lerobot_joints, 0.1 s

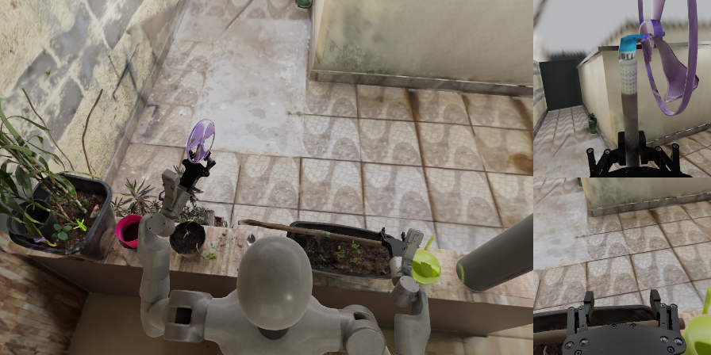R joints -49 34 43 -136 59 32 -10, 377 -425 337, 92 -11 -37, -14 -99 -5, 67. L joints -9 33 -22 -132 -49 38 -9, 461 254 626, 89 -36 27, -36 -93 -5, 14. Camera -141 23 1454, 54 3 -84, 9 -100 2
{"right_j1.pos": -48.6, "right_j2.pos": 33.5, "right_j3.pos": 42.7, "right_j4.pos": -135.6, "right_j5.pos": 59.4, "right_j6.pos": 31.7, "right_j7.pos": -9.9, "right_grip.pos": 94, "left_j1.pos": -8.5, "left_j2.pos": 32.6, "left_j3.pos": -22.1, "left_j4.pos": -132.3, "left_j5.pos": -48.6, "left_j6.pos": 38.2, "left_j7.pos": -9.3, "left_grip.pos": 20}

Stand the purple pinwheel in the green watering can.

{"right_j1.pos": -45.4, "right_j2.pos": 37.1, "right_j3.pos": 40.1, "right_j4.pos": -134.1, "right_j5.pos": 58.6, "right_j6.pos": 30.8, "right_j7.pos": -7.0, "right_grip.pos": 94, "left_j1.pos": -8.1, "left_j2.pos": 32.5, "left_j3.pos": -18.8, "left_j4.pos": -132.3, "left_j5.pos": -48.9, "left_j6.pos": 37.4, "left_j7.pos": -11.3, "left_grip.pos": 0}
